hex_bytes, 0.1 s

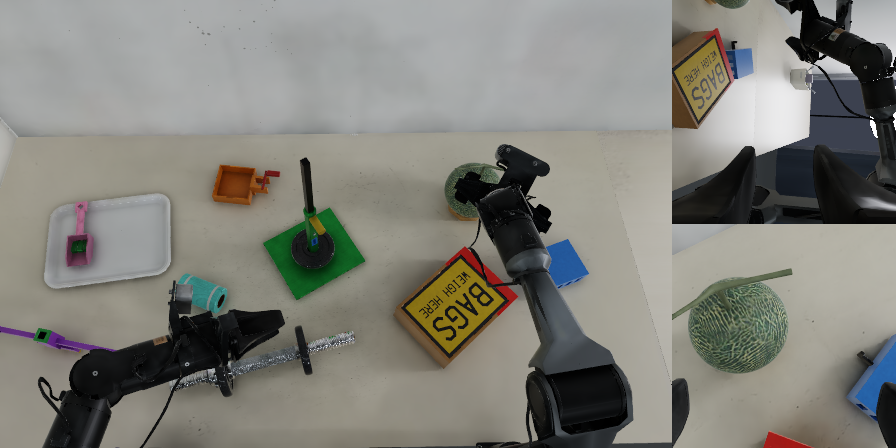R 299 823 436, 29 82 50, 86 1 -51, 104. L -90 708 184, 88 28 38, 28 -96 6, 33. Camera 1046, 0 90 43, 100 0 0

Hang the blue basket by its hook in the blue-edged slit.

80088F8857AE7E887C0008008008007F57FF7FDB1C
